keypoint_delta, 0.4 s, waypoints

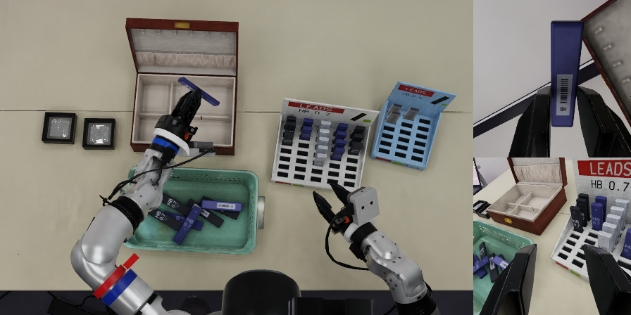R 170 1191 277, -55 30 78, 83 28 48, 38. L -79 1113 445, 45 -2 89, -48 84 26, 19. Camera 1367, 0 96 28, 100 0 0

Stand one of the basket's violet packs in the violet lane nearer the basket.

R525489491464478458454487482 L522502520592419426572456406
